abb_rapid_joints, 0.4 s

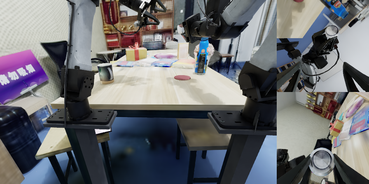R joints 15 77 29 52 -11 67, 385 -115 253, 90 43 8, 24 -33 -91, 40. L joints -17 111 120 -77 59 -68, 350 -7 310, -7 -88 -48, 66 -40 64, 80. Camera -314 14 231, 91 13 -40, 12 -99 -6
T_ROB_R: MoveAbsJ [14.6,76.5,29.0,51.9,-10.6,67.1], vmax, fine, tool0;
T_ROB_R: g_MoveTo 39.9;
T_ROB_L: MoveAbsJ [-16.7,111.1,119.6,-76.6,59.3,-68.1], vmax, fine, tool0;
T_ROB_L: g_MoveTo 80.0;

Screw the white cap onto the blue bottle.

T_ROB_R: MoveAbsJ [14.5,71.2,22.2,63.5,-14.7,84.4], vmax, fine, tool0;
T_ROB_R: g_MoveTo 0.0;
T_ROB_L: MoveAbsJ [-21.1,116.8,124.9,-76.5,70.0,-81.3], vmax, fine, tool0;
T_ROB_L: g_MoveTo 74.8;
